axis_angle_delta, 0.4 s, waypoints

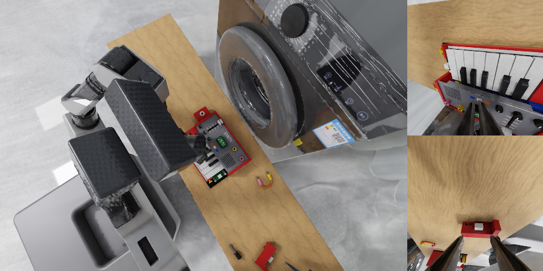R 249 -498 409, -16 57 -81, -95 -30 -3, 36. L 265 -12 432, 50 -30 -81, -1 94 -35, 0. Camera 186 -105 1167, 13 19 -97, 83 -56 0

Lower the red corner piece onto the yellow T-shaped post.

right position: -0.3 -0.3 -0.9; rotation: 0.37 0.41 -0.83 3.4; gripper: 3.5
left position: 0.0 0.0 0.1; rotation: 0.82 -0.06 0.57 0.6
